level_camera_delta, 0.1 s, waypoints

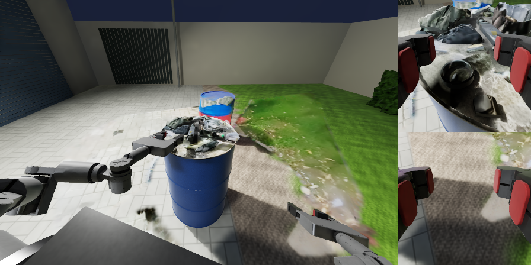R 593 788 413, 25 67 70, 95 -2 -32, 106. L -174 504 748, 24 34 91, 96 6 -27, 106. Base. Head 18 33. Camera 1445, 0 54 84, 100 0 0

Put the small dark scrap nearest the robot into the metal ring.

R502494500500500500500 L490495490493491507499 B500500502 E499499
